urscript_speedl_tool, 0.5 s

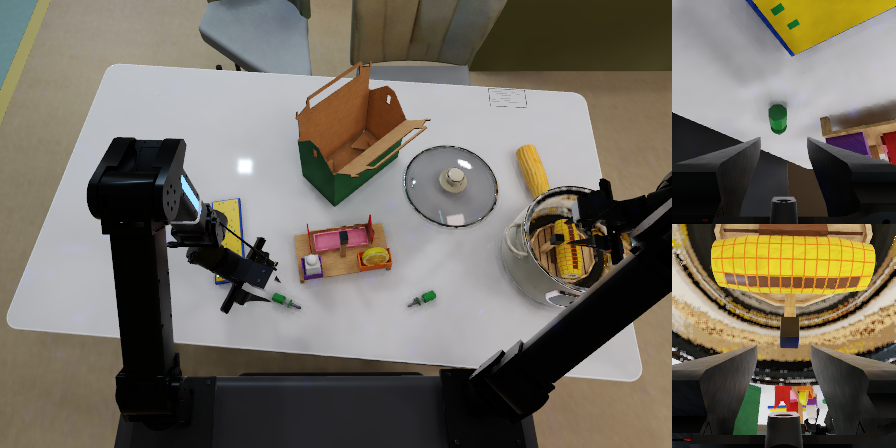R 483 760 315, -48 88 7, -10 3 -99, 43. L -143 866 223, 65 72 -25, 39 -3 92, 45. Camera 912, 0 92 40, 100 0 0

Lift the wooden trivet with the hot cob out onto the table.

speedl(in_tool([0.000, 0.001, 0.001, 0.00, 0.00, 0.01]), a=5) # right
rq_move(125) # right
speedl(in_tool([0.000, -0.001, 0.000, 0.01, 0.00, -0.01]), a=5) # left
rq_move(120) # left
